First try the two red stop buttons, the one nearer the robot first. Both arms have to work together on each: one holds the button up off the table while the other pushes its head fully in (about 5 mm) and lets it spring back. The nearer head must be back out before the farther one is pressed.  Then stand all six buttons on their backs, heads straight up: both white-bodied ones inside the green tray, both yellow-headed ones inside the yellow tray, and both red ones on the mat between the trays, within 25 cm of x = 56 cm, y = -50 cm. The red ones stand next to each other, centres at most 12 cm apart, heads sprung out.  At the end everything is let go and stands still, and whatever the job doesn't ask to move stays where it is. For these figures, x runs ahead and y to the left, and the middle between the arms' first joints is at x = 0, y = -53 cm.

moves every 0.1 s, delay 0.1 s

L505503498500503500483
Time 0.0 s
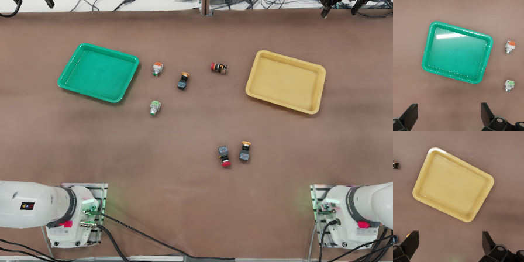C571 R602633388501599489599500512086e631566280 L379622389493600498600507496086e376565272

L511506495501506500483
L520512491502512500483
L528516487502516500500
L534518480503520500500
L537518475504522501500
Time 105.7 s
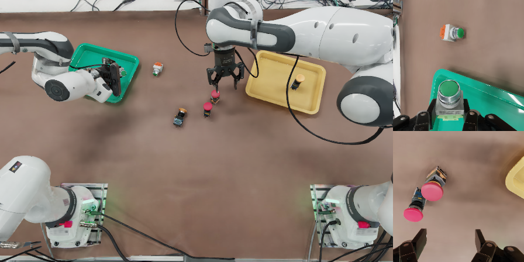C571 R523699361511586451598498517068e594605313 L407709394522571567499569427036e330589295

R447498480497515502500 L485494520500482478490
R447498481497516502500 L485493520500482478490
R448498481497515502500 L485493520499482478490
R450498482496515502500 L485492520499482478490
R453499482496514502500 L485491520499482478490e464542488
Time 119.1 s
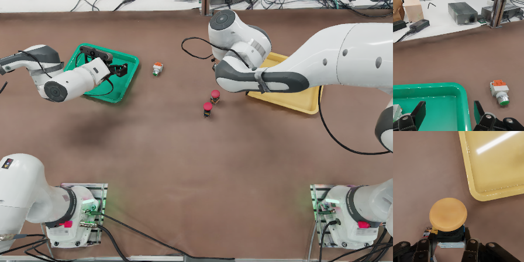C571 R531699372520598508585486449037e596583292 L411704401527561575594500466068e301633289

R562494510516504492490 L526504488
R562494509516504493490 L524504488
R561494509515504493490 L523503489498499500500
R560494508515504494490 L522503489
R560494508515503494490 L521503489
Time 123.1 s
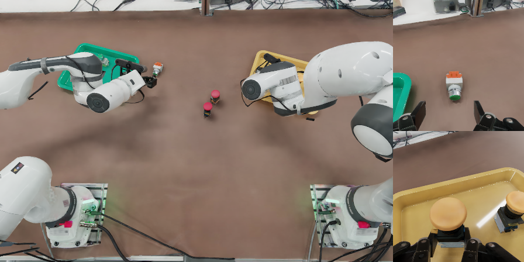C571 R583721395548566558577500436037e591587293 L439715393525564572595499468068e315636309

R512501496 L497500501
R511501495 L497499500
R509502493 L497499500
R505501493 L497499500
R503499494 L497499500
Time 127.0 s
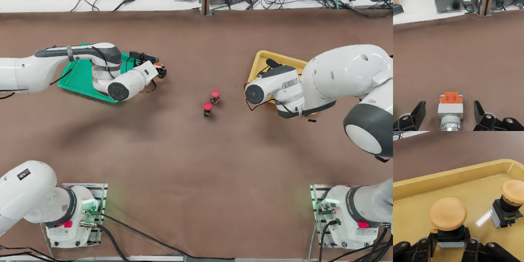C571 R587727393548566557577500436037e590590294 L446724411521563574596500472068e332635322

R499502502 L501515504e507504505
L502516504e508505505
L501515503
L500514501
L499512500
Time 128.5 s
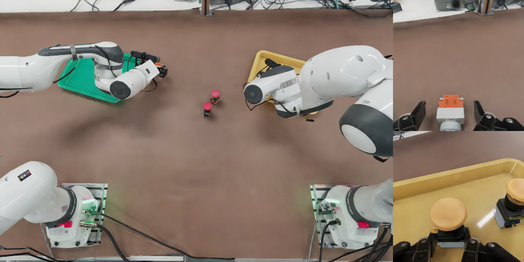C571 R586728394548566558577500436037e589591295 L447727413521564574596500472068e334635323

L501505499
L502503499
L502502499
L501502499
L501502499
L501502499
L501502499
L501502499
L501502499
L501502499
L501502499
L501502499
R501500498500500500532 L501502499499500500460
R501500498500500500532 L501502499499500500460
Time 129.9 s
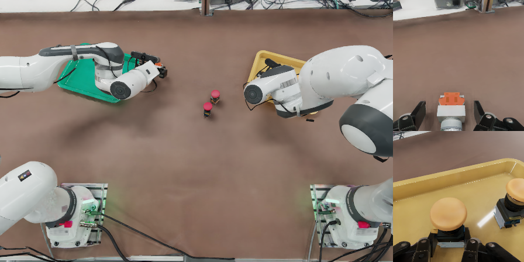C571 R586728394548566558577500436037e589591295 L447728413521564574596500472068e334635323

R501500498500500500532 L501502499499500500460
R501500498500500500524 L501502500499500500460
R500499498500500499511 L500502500500500500464
L500502500500500500464
L500502500500500500464
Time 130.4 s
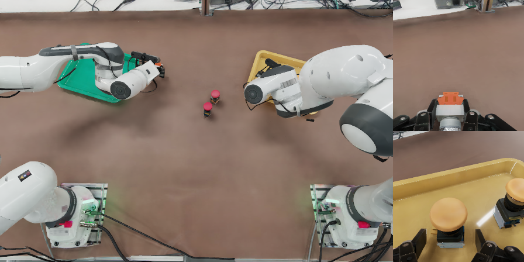C571 R586728394548566558577500436068e589591295 L447728412521564574596500472036e335635324

hold
hold
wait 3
R499492497 L500495500
R497485496 L500489500
R494474492 L500477500
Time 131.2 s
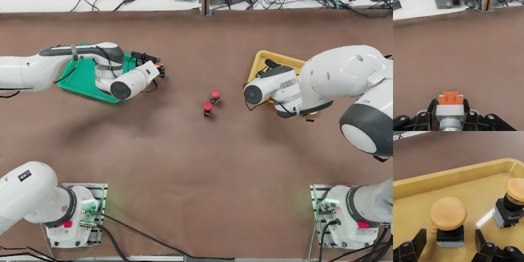C571 R586728394549565558577500436068e589590294 L447728412521564574596500472036e334635323

R492464489 L500464500
R490456485 L495453498498500502490
R491451480 L487447496496501505490
R492450478 L474448490492502510490
R492450477497500501500 L465451485489503513490e493431476
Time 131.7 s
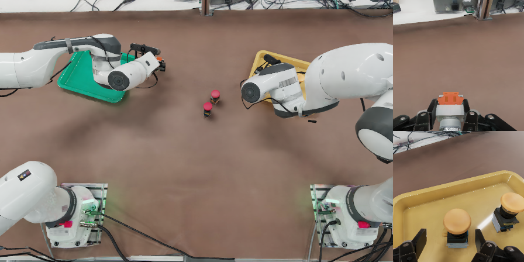C571 R582715392549564560577501436068e593584290 L448716414522569569596497473036e334630322

R493451477497500501500 L457460480485504517490e495428473
R493452477497500501500 L452469477483505519490
R494456478497501501500 L451477476482506519490
R494460479497501501500 L450484475482506520490
R495468482497500501500 L451488475481506519490
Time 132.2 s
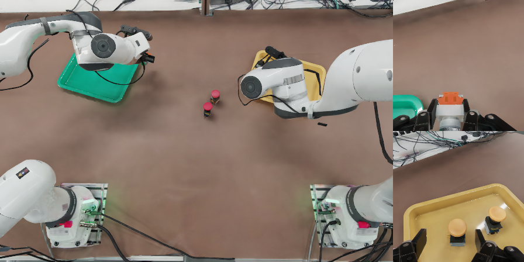C571 R579699388549564560577501436068e601575283 L437707410513585551595505468036e332616317

R496475485497500501500 L452490475480506518490
R499485488497500501500 L453489478479506517490
R500492490497501501500 L453487482479506517490e509475491
R501496492 L454486485479507516490e513477495
R500498493 L455485486479507516490
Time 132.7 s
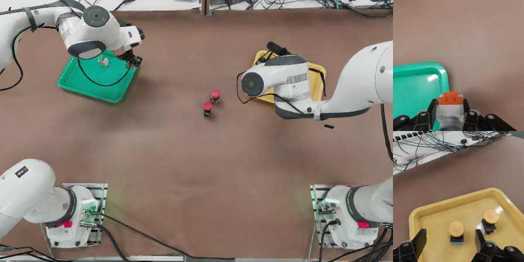C571 R577692385549564559577501436068e606572279 L421706401498597524591512459036e332610314

R500497493 L456484486478507516490
R500497494 L458483486477507516490
R500497494 L460483487477507515490
R500497494 L460484488477507514490
R500497494 L460485488476507514490
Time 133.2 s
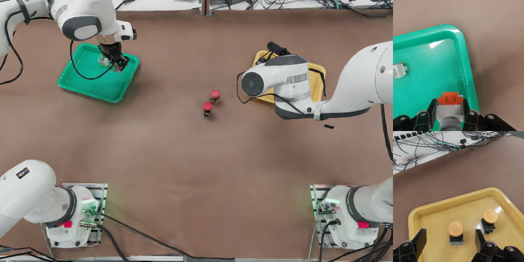C571 R578692385549564559577501436068e606572279 L405704394481598492585512448036e337608316

R500497494 L459485488475507513490
R499497495 L460487488475507512490
R499497496 L461490488475506511490e534501515
R500498497 L466498489477505509490e530506515
R501499498 L470505491479504507490
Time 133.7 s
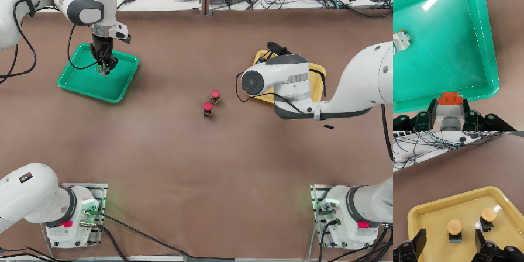C571 R577692384549566558577500436068e607571279 L390704389466587465580507440036e346611322

L477511493483503505490
L483516493486502503490
L489520494489501501490
L492522494490501499490
L494521496492501499490
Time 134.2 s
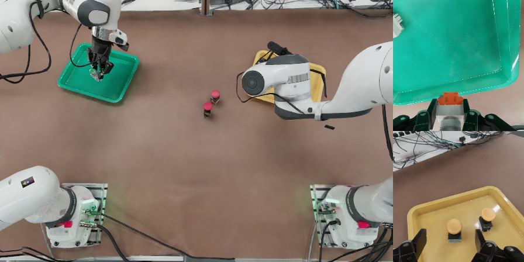C571 R577692383549566558577500436068e607571279 L384710387459579454578504437036e352615326

L495519497494501499490
L495516499495501499490
L495515501496502500490
L495514502497502500490
L496515503498502500490
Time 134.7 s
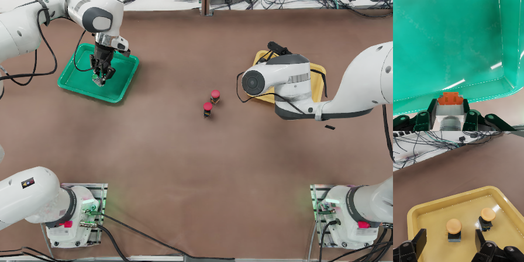C571 R578692383549566558577500436068e607571279 L383717385460577451578501438036e353620328

L496515504499503500490
L496516506
L495517506
L495517506
L495513506e506506503
